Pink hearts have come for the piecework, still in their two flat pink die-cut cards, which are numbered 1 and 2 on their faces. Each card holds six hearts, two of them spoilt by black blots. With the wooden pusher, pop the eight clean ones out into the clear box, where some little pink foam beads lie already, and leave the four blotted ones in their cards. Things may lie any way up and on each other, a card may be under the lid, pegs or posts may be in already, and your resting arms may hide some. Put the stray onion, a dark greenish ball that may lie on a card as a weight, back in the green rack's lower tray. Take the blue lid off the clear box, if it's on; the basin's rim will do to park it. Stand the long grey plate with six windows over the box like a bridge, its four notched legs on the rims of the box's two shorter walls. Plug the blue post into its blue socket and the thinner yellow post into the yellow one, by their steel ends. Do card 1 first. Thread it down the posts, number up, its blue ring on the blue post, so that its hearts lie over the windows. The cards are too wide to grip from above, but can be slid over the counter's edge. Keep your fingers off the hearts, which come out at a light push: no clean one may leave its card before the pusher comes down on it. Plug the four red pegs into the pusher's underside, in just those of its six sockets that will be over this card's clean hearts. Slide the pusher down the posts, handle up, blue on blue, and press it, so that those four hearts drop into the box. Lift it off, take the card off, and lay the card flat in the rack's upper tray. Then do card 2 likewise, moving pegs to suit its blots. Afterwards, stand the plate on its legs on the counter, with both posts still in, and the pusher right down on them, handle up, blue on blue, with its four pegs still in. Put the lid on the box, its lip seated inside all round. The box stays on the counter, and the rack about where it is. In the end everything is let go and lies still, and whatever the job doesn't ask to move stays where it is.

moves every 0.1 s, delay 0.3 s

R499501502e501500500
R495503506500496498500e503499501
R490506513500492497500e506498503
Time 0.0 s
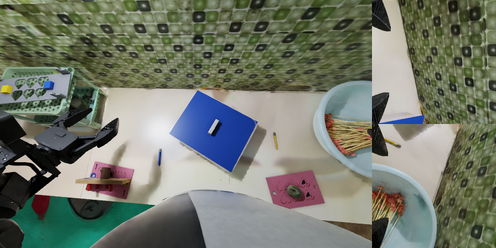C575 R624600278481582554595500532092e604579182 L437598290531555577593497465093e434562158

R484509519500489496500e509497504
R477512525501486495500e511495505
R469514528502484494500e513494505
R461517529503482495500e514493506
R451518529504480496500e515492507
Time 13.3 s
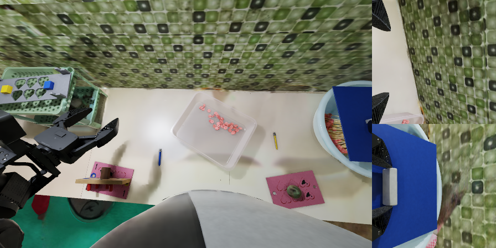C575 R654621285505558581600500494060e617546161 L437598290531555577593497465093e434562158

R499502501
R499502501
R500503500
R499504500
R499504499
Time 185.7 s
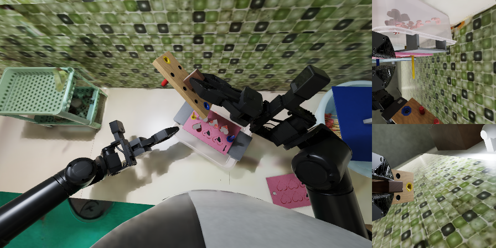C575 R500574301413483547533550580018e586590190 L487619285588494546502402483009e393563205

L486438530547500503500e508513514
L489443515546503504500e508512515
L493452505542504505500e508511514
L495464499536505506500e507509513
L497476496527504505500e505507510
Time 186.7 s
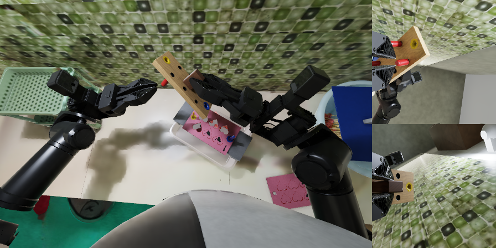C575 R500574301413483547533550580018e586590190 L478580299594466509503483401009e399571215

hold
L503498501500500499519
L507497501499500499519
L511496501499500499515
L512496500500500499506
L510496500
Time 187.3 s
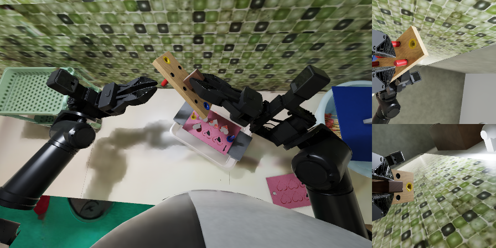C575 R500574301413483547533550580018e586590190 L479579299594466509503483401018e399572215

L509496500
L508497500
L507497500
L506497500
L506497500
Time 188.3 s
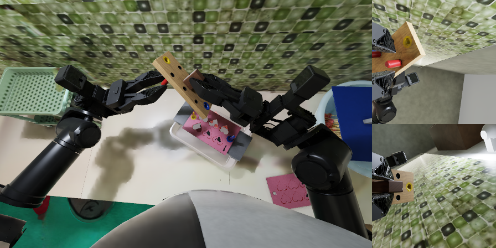C575 R500574301413483547533550580018e586590190 L485577300593465509503483402020e400573216

L501499499500501500489
L501500499500501500489
hold
hold
hold
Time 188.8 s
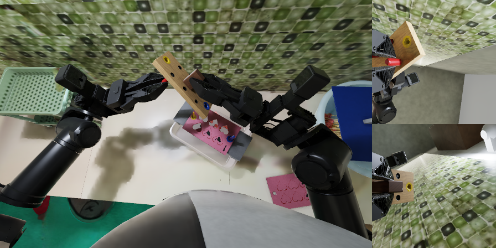C575 R500574301413483547533550580018e586590190 L486577300593466509503483402012e400573216

hold
L498502499
L496505499
L492511497
L488515496
L498515493
L507511492
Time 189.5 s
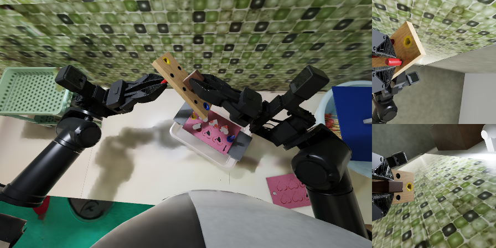C575 R500575301413483546533550580018e586590190 L484578299593465508502484401012e401574216

L510507491
L508505493
L507504494
L506503496
L505503496
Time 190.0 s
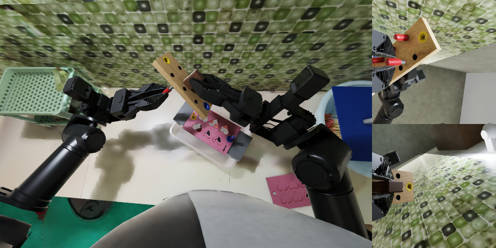C575 R500574301413483547533550580018e586590190 L486584296594466508502483401012e402575214

L504502497
L503502497
L503502497
L504503497
L503501499
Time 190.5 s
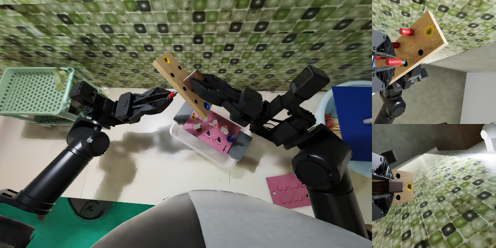C575 R500574301413483547533550580018e586590190 L488585294593465508502483401012e403576213

L501500500
hold
hold
L501498501
L502497501
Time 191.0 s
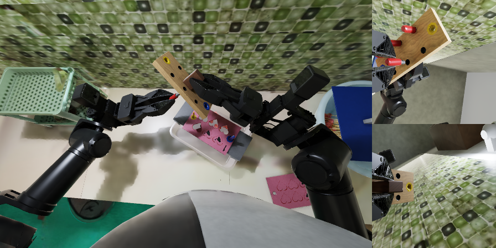C575 R500574301413483547533550580018e586590190 L489586293593465508502483402012e404576212

L502497500
L502497500
L503497501
L502498501
L503497501
L504496501
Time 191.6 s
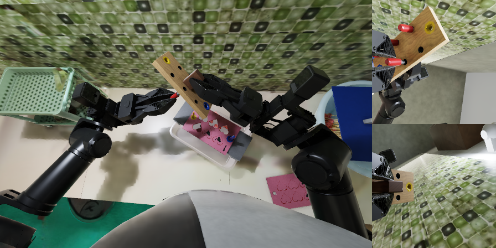C575 R500574301413483547533550580018e586590190 L490584293593465509503483402012e404576212

L503497500
L502497500
L503497501
L503497500
L503497500
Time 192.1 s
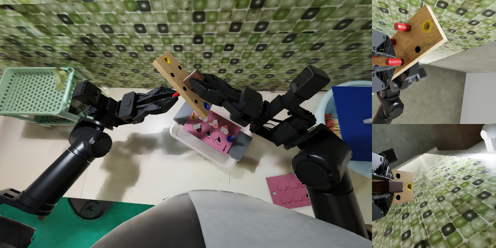C575 R500574301413483547533550580018e586590190 L492583294593465509503483402012e404576212

L503496500
L503497500
L502498500
L501498500
R498501499 L501498500
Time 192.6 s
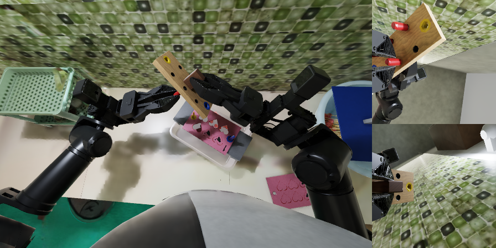C575 R501574301413483547533549580018e586590190 L493582294593466509503482402012e403576213

R498501499 L501498499
R498501499 L501499499
R498501499 L501499499
R498501499 L501499499
R499501499 L501499499
R499501499 L501499500
R498501499 L500500500
R498501499 L500500500500500500514
R499501499 L500500500500500500512
R499501499 L500500500500500500510
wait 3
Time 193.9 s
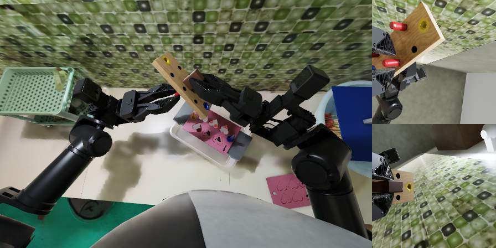C575 R500574301413483547533550580018e586590190 L493582294593465509503483402022e403576213

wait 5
L488509499
L476518497
L481515500
L488504513
L490496521
L490495522
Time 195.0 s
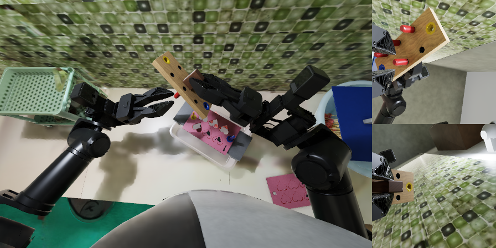C575 R500574301413483547533550580018e586590190 L487587293594466509503482402023e404576213

L492497519500499500505
L494498516500499500505
L495499513
L496499510
L498499508
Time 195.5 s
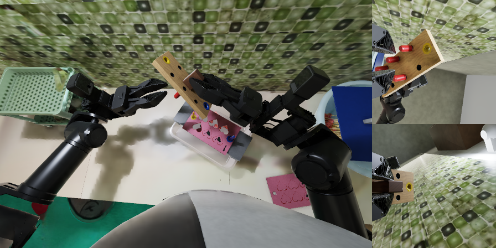C575 R500574301413483547533550580018e586590190 L483586302594466509503482402026e404577218

L498499507
L498499506
L498499505
L498499505
L498499505
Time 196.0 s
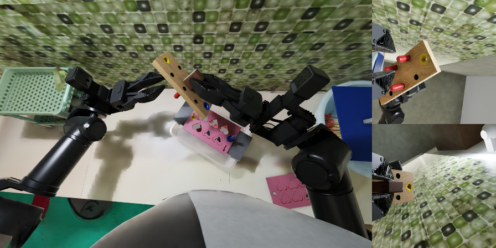C575 R500574301413483547533550580018e586590190 L482586306594466510504482402027e405578221

L499499503
hold
hold
hold
L506497501
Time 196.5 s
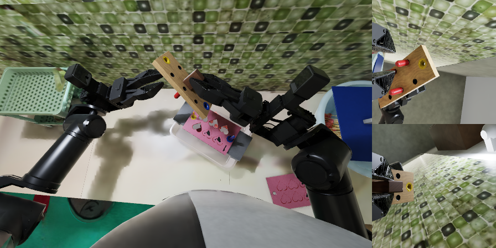C575 R500574301413483547533550580018e586590190 L481585308594466510504482402027e406578222

L512495502
L513494501
L511495500
L509496500
L507496500
L506497500
L506497500
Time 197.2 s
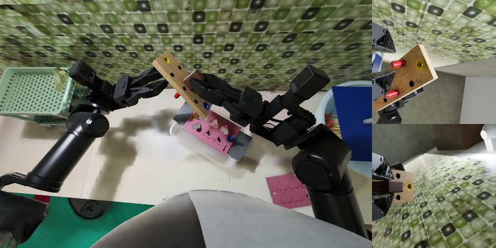C575 R500574301413483547533550580018e586590190 L486583308593466510504482402027e406578223

L506497500
L506497500
L504498500
L502499500500501499473
L501500500500500499473
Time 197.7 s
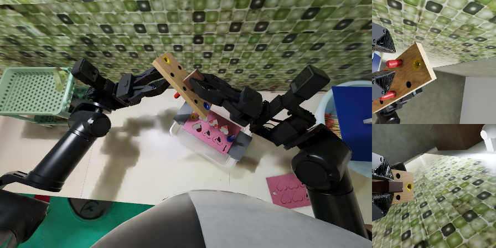C575 R500574301413483547533550580018e586590190 L488582309593466510504482402027e407579223

L501500500500500500481
L500500500500500500489
L500500500500500500489
L500500500500500500489
hold
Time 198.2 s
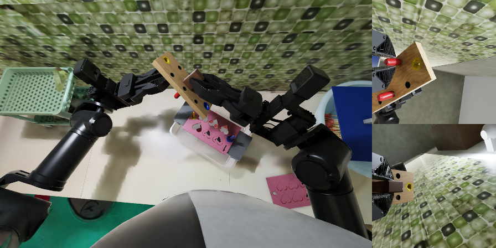C575 R500574301413483547533550580018e586590190 L489582309593465509503482402012e407579223

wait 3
L498502500
L495505499
L488512498
L483517497
L488520486
L496520475
L501516478
L507510477
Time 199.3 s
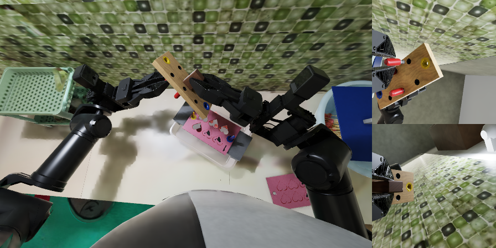C575 R500574301413483547533550580018e586590190 L484588306593465509503483402012e408580222

L512506473
L513507473
L510505478
L511500485
L511496490
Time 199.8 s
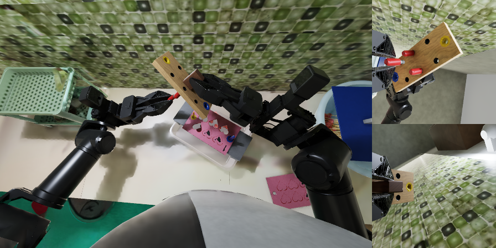C575 R500574301413483547533550580018e586590190 L488594293593465509503482402012e408580214

L510494493
L508496495
L507497495
L506497496
L505497496
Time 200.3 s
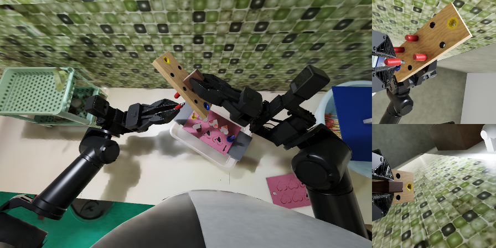C575 R500574301413483547533550580018e586590190 L492593289593465509503482402012e408579210

L505498497
L505498497
L504498497
L503499497
hold
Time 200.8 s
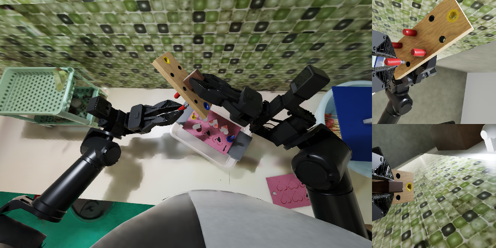C575 R500574301413483547533550580018e586590190 L495591287593465509503482402012e408579209

hold
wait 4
L501499501
L503497501
L503497501
L503496500
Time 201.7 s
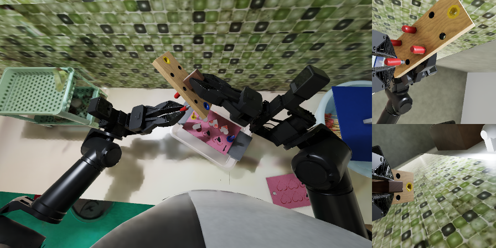C575 R500574301413483547533550580018e586590190 L496591287593465509503482402012e408579208

L504496501
L503497500
L503497500
L503496501
L503497501
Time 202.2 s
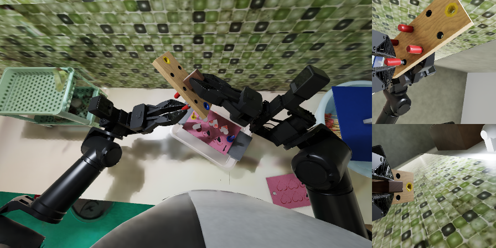C575 R500574301413483547533550580018e586590190 L497589287593465509503482402012e408579208

L503497501
L504496501
L503496500
L503496500
L504496500
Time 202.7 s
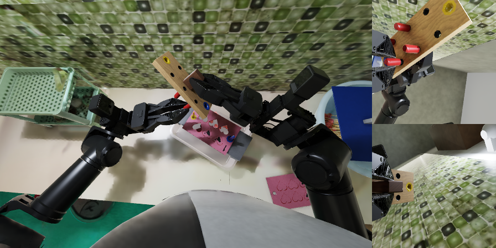C575 R500574301413483547533550580018e586590190 L499588287593465509503482402012e407579209

L504497500
L502498500
L502498500
R499501499 L502498499
R499501499 L501498499
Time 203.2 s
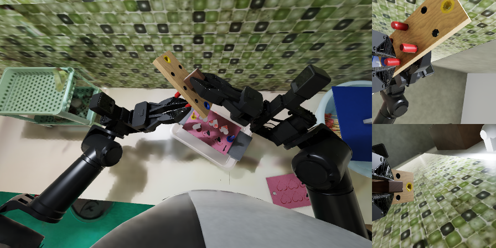C575 R501574301413483547533549580018e586590190 L500587288593465510503482402012e407579209

R498501499 L501498499
R498501499 L501498499
R499501499 L501498499
R499501499 L501498499
R499501499 L501499500
R499501499 L500500500
R499501499 L500500500500500500514
R499501499 L500500500500500500512
L500500500500500500510
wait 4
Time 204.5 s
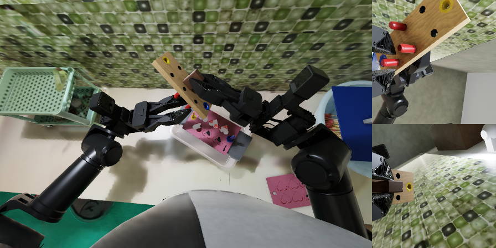C575 R500574301413483546533550580018e586590190 L500587288593465509503482402023e407579209

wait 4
L490509499e500500499
L471524496e501500497
L466528496e501500496
L481517500e501500498
L495504501
hold
hold
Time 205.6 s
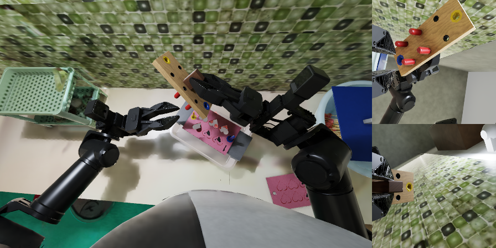C575 R500574301413483547533550580018e586589190 L490595286593466509503482402023e407579208

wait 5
R509509502499503497490e504497494
R534532506496511488490e517489481
R566557508493519476490e533476467
R593567503492522466490e545463460
R608559496494522461490e550452461
R605539492497519461490e549446467
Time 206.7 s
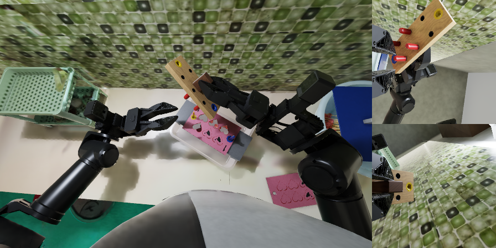C575 R514587304420501560553546571018e593583184 L490595286593465509503482402023e408579208

R588518490500514465490e544447477
R563501492502508472490e534455487
R534496495502504483490e521471494
R512497498501501494490e508488498
R501499499
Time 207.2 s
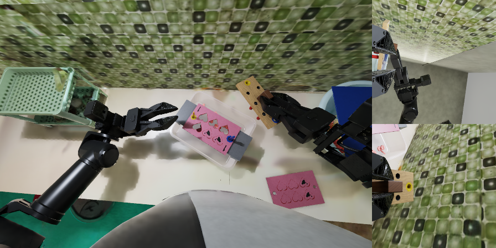C575 R562605302458543580588501547018e613563170 L490595286593465509503482402023e408579208

hold
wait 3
R526528493493509499490e496498494
R572580469479524497490e489494484
R583594454474527496490e487493481
R544551469486514497490e493496490
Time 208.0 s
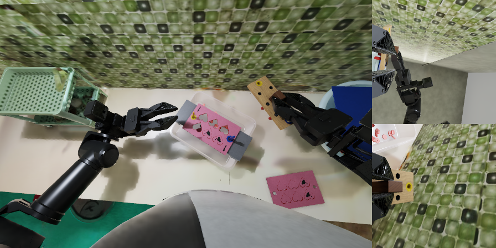C575 R568607301464547581591497542018e617557168 L490595286593465509503482402023e408579208

R510509493498503499490
hold
hold
hold
hold
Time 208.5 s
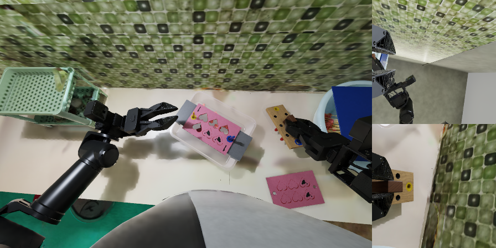C575 R589631290485565574598500520018e614556164 L490595286593465509503482402023e408579208

R500502500
R500503500
R500504500
R500503501
R499503501
R498503500
R499503500
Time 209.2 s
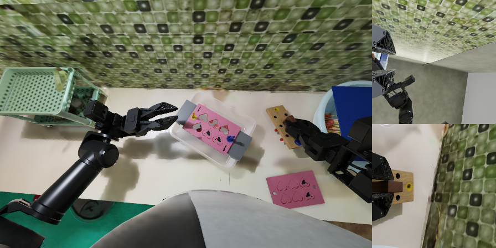C575 R590632290485565574598499520018e614556164 L490595286593465509503482402023e408579208

R499503500
R499503500
R499503500
R499504500
R499503501
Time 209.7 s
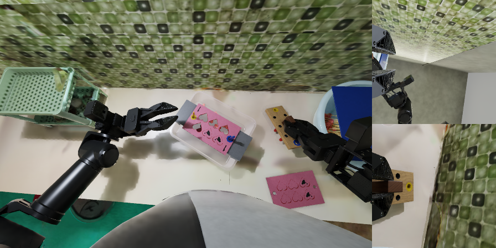C575 R590634290485565574598499520018e614556164 L490595286593465509503482402023e408579208

R498503501
R499503501
R499504500
R499503500
R498503500
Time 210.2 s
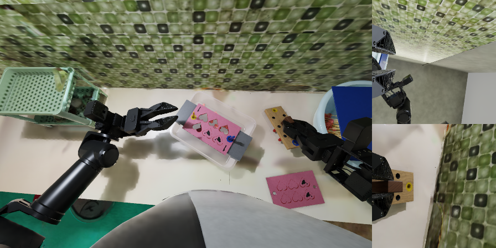C575 R590635290485565574598500520018e614557165 L490595286593465509503482402023e408579208

R499503500
R499504500
R499503500
R499503500
R499503501
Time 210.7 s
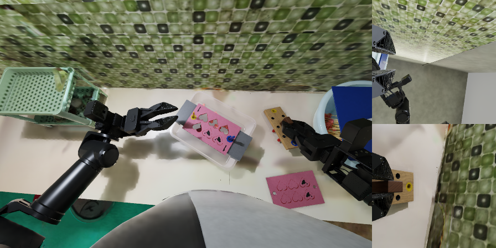C575 R590637290485565574598499520018e613558165 L490595286593465509503482402023e408579208

R499503500
R500504499
R500505499
R500500500
R500500500500500500490
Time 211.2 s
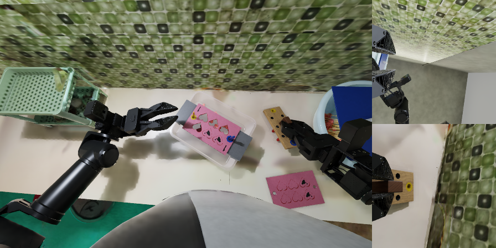C575 R589637291485565575598500520018e613558165 L490595286593465509503482402023e408579208

hold
hold
R499501499
R499501499500500500519
R499501499500500500519
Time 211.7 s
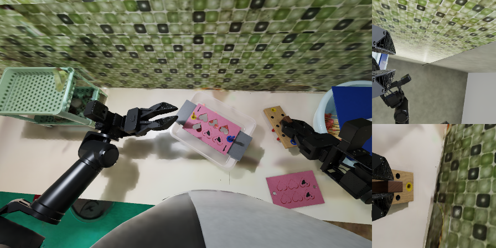C575 R589637291485564575598499520018e613558165 L490595286593465509503482402023e408579208

R499501499499500500516
R500502499499500500507
hold
hold
hold
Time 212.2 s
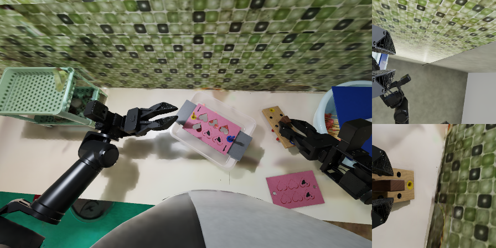C575 R589637291485565575598499520035e613557164 L490595286593465509503482402023e408579208

hold
R501480493
R502461486
R502470491
R502491496
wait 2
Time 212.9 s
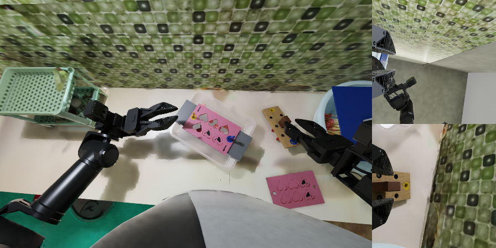C575 R590627288485564575598499520036e613553162 L490595286593465509503482402023e407579208

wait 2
L505497498503503507500
L510494496506506514500
L510491495507507517500
L510491495507508517500
L511491494507508517500
